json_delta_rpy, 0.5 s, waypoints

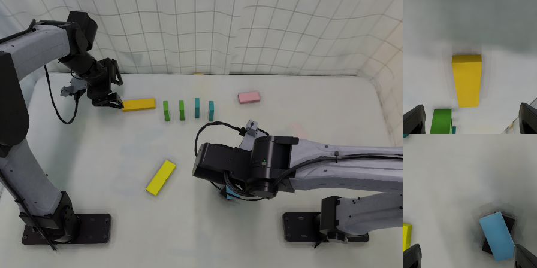R 122 -77 113, 40 9 -91, -36 -90 -24, 75. L 353 219 71, 5 -34 -94, 99 12 1, 75. Camera -91 4 738, 43 -2 -90, -1 -100 2

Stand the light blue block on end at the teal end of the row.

{"right": {"position": {"x": -38.1, "y": -12.5, "z": -8.9}, "rotation": {"roll": -15.4, "pitch": -17.5, "yaw": 14.1}}, "left": {"position": {"x": 0.0, "y": 0.0, "z": -0.3}}}
